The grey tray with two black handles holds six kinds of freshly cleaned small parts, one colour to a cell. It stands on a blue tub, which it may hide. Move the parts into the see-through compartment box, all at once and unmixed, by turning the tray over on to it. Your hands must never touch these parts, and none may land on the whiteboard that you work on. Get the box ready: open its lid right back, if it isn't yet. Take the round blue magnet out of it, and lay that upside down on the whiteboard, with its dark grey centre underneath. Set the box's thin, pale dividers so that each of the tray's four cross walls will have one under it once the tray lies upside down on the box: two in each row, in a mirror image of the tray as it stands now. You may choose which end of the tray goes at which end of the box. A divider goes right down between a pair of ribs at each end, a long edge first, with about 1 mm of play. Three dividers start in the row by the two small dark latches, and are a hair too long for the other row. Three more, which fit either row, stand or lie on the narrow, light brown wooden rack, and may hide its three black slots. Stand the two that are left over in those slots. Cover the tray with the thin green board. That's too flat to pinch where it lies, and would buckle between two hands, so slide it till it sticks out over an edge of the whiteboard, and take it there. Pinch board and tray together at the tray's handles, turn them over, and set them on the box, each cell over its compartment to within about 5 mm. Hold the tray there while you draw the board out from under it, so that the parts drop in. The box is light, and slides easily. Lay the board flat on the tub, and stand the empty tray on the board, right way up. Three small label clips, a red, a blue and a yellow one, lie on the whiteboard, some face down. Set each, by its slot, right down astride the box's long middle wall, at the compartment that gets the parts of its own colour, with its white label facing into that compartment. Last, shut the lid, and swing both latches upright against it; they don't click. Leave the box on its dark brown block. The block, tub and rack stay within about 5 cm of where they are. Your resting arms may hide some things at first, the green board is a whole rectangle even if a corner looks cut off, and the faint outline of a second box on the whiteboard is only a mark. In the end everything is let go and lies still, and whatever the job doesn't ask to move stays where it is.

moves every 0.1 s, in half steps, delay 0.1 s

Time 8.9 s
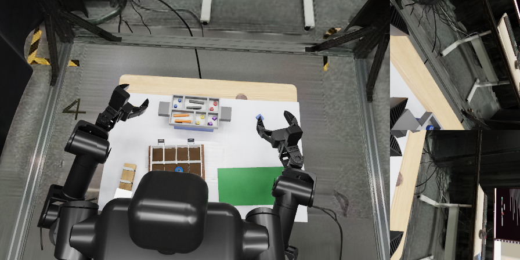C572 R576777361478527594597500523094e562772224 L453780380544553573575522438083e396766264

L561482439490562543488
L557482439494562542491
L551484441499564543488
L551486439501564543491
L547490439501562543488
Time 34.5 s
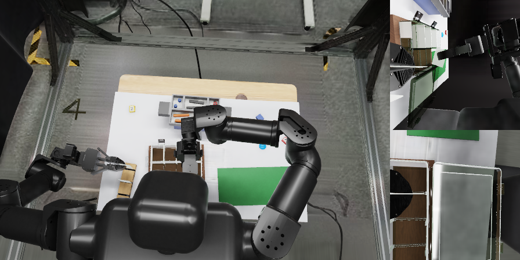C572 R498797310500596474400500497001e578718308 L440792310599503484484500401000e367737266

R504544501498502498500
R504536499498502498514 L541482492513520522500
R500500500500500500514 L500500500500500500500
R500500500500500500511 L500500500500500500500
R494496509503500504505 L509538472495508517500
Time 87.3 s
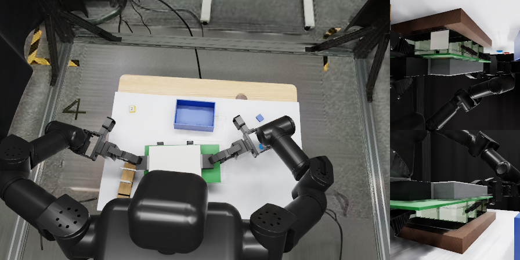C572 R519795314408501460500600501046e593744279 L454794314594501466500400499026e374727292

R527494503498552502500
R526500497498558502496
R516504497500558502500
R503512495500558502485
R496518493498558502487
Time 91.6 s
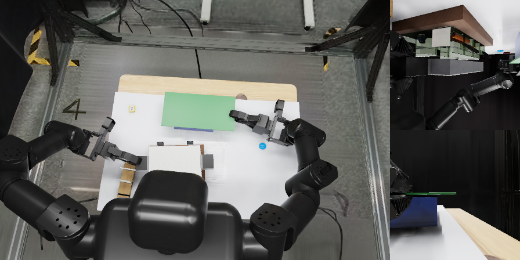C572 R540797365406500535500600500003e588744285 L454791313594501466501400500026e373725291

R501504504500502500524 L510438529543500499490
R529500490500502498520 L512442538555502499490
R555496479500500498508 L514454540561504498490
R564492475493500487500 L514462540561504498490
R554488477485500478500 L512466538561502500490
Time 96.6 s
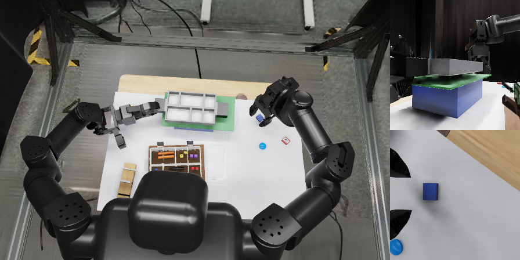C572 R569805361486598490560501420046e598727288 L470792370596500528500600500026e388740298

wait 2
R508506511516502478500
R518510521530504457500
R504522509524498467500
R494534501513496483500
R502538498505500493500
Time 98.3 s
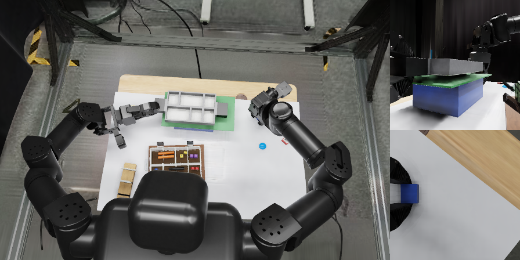C572 R572813365509599508558501419027e600728285 L470793370596500528500600500026e389741298

R499450496 L500516498
R496416501502496502490 L500508500500498500525
R494398501505492503490 L500504500500498500525
R483424485516466509490 L474502491500500500521
R470456471528444515490 L446504484500500502509
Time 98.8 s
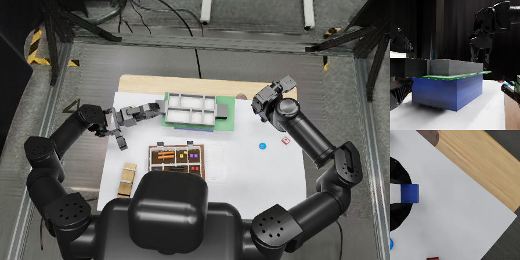C572 R571797364507599511564504423027e605723282 L469795370596499528501600501044e389741298

R469476457530438516490 L438490484
R465478456530436516490 L450472484
R466478454527434513490 L469430488
R464478452527434513490 L482396493
R460476453527436513490 L514402479495508505500
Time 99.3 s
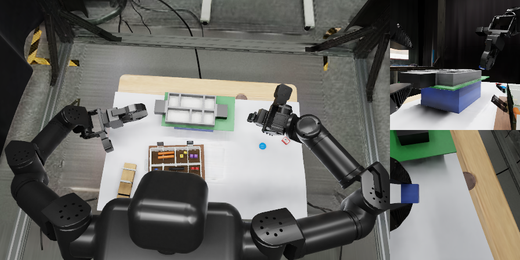C572 R562790354479591534592530477027e615714265 L458785367596500529500600500049e380736293

R459476449527436511490 L541432461486518509500
R452476446525434511490 L572460441478528515492
R450476445525432511490 L585478434475532519492
R446476444523432512490 L595484426473534520489
R445476442518432511490 L595486426473534520492e536504538
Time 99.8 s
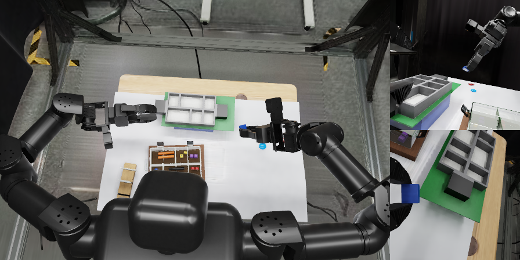C572 R551784343449579534585539536027e619708256 L470773356598514512488598485044e375728293

R446476444517432511490 L593488426471536520490e546506544
R448476447517432513490 L593488426471536518493
R452480446515430515490 L592490428473534520492
R452482446513430516490 L590494429474534522495
R457484450513432516490 L591492426472534522500
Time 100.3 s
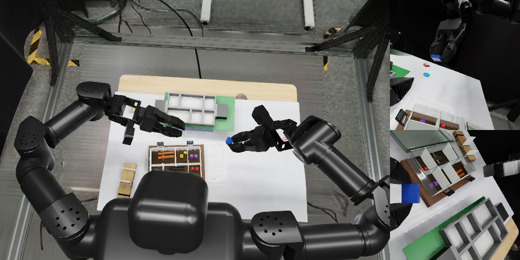C572 R536777327426567501533535588027e619708256 L497769335591530472462586466031e389728306

R464486454513432516490 L591494426472534522500
R472488461511440516490 L577496435477532519500
R476490470509450514490e484544532 L567498446479528517500
R484494481506466511490e486538521 L546502464486518513500e556508515
R486494491504478509490 L530504476492512510500e534510507
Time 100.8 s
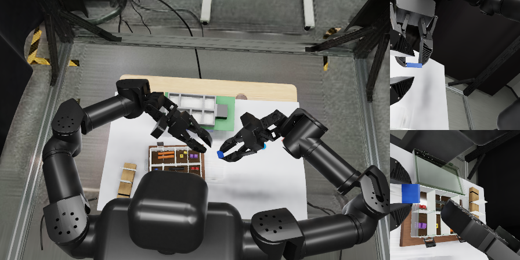C572 R528773315427559466476526594027e616715263 L518766319574533442439570462029e409726317

R495498497503490504490 L513500491495504505500
R496498503 L504502497
L496504499
L496502499
L496502499
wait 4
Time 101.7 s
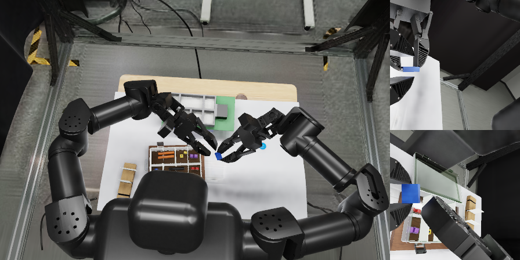C572 R527773314428557461469523592027e615718265 L520766317571533438436566462029e414727318

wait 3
L510506490
L518512480
L523512471
L525514471
L514508481500500498471
L506502491500500498471
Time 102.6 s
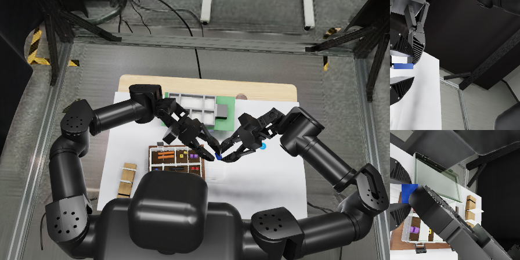C572 R527773314428557461469523592027e615718265 L524769312571534439435566462025e414728318

L502500500500500500480
L500500500500500500493
L500500500500500500493
L500500500500500500493
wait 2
R500500500500500500520
R500500500500500500520
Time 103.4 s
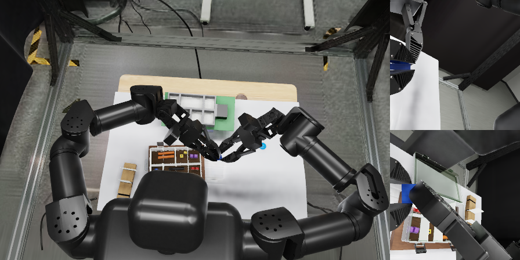C572 R527773314428557461469523592028e615718265 L525769311571534439436567462008e414729318

R500500500500500500516
R500500500500500500507
hold
hold
hold
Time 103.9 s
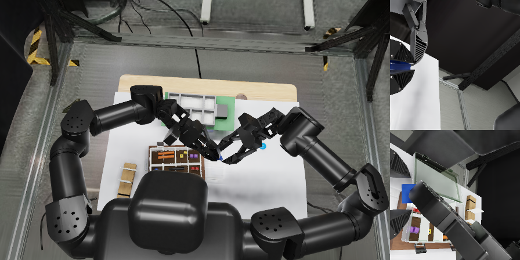C572 R527773314428557461469523592045e615718265 L525769311571534439436567462008e413728317

hold
R523486512
R548472523502500498500
R579500537519496484500 L457512501489474515493
R600536541535488472500 L415524503475448529493
R608552539538484466500 L387530498472442534493
R610556539538484464500 L396526489472444534493
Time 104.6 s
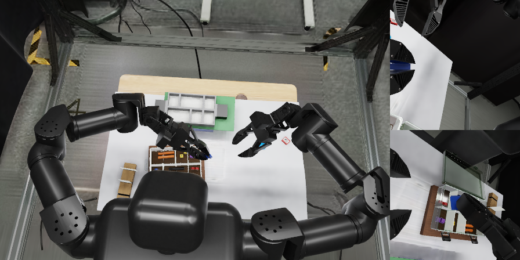C572 R544775322439573468466512593045e616715263 L513774314580539454440552439008e395724310

R610558537536482464500 L396530491472442534493e375468397
R612558538535482462500 L396534492472442534493e394474389
R612558537533480461500 L398540492472442532493
R612556537530478459500 L399544494474442532493
R610556537529478460500 L409544496475448529493
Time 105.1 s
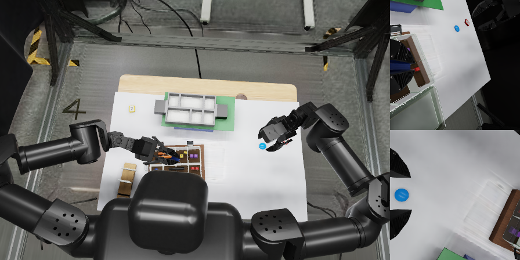C572 R574791333475596490450496587045e617713260 L486784314581558487473517405008e367715286

R610556537526478458500 L422538497479454527493
R598552529521482463500e499516494 L447524499487470517493
R582546522516484468500e497520496 L465516499492482510493
R554532516512488477500 L484508501497490505493
R533520512507492484500 L496502501
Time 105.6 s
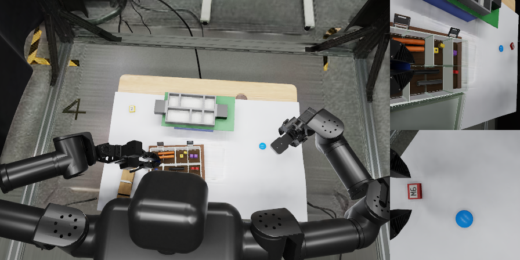C572 R599803341509599509435499576045e617715260 L470792313571570501502500400008e360711273

R515510505503496493500
R502506498
R499504496
R497504496
R497504496
R499502496
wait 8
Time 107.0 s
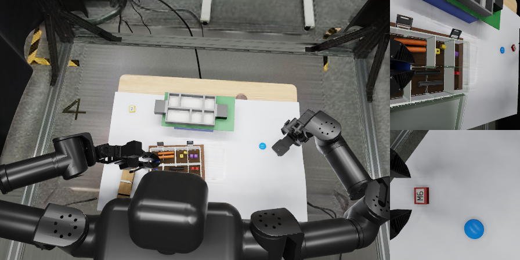C572 R602805343513598512433500574045e617716260 L470792313571571502503501400008e360711273

L500504498
L499508496498500500493
L500512498
L498514500
L498516500
L498518500
L498512500
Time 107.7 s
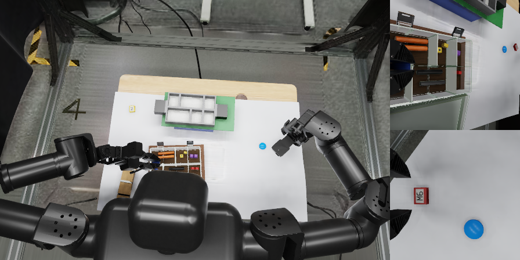C572 R602805342513598512433500574045e617716260 L470795313571571502502500400008e360712274

L498506500
hold
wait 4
R484510491486498513500
R470520482473498528500
R485528495483502518500
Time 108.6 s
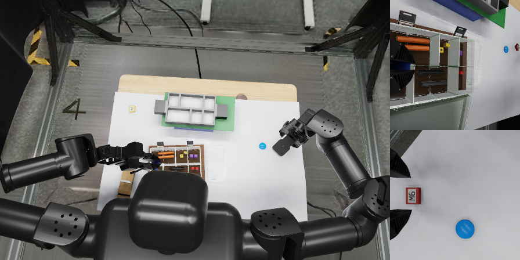C572 R599807340506600504431501573045e616717261 L470796313571571502503500400008e360712274

R503532504497504505500
R500530500
R502528498
R500516500498500500470
R500506502498500500470
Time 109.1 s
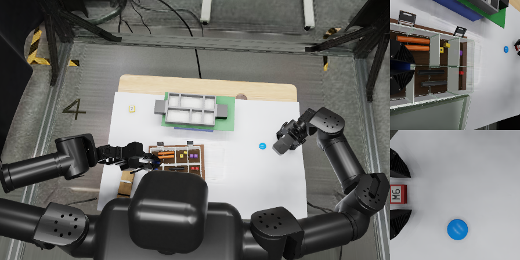C572 R598813340500600500432500573042e614721265 L470796313571571502503500400008e360712274

R502502502500500498476
R500502500500500498489
R500502500500500500489
R500502500500500500489
L500506500
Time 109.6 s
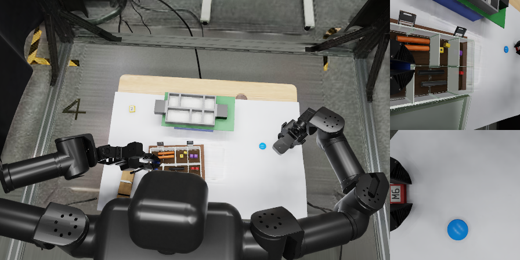C572 R598813340500600500432500574027e614721266 L470796313571571502503500400008e360712274

L500512500
R500478500 L500518498
R500452500 L498518500
R499416504502498500490 L498512500500502500514
R493396507504496499490 L500504500500502500513
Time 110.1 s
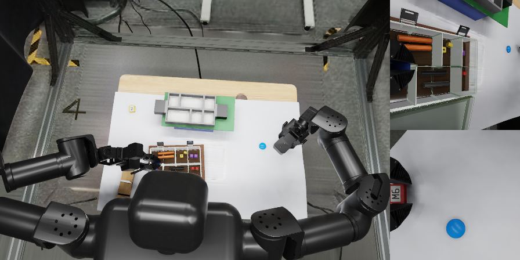C572 R598807339500600498432501573027e615719264 L470799313571571502502500400009e361713275

R447420501516482499490 L494468499498500500510
R405450493526468499490 L489436498
R380468480526458499490 L533432520482496502500
R380470480526458497490 L574448534462494502500
R378470480526460499490 L598454550454494503506
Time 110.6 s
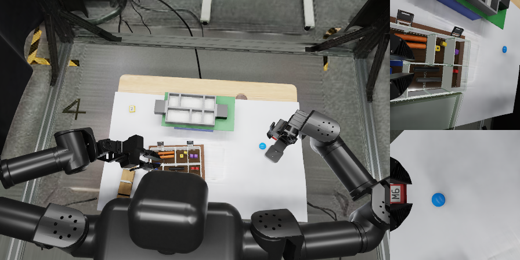C572 R579792337500599516417491555027e618712257 L473790314570571494505486401019e363711279

R378468480526460499490 L601460557450490506506
R380468480526460499490e498518500 L606462560450490504507e611516622
R376470480526460499490e493530507 L604464559448490504500e621520602
R375470478527460501490 L607464554445488503500
R375468478527460501490 L607464556445488503500
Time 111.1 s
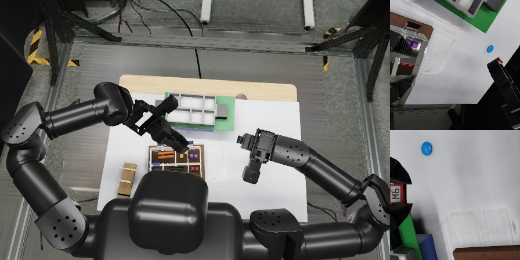C572 R549785332493592538403484519027e618714257 L500780325569563465513441420026e390713310

R390472482522464500490 L592470553452490504500
R405478483518468500490 L579474549460490504500
R435482491514478499490 L554484534472492504500
R456488493510486500490 L536490525482494504500
R479494498506494499490 L515496513490498502500
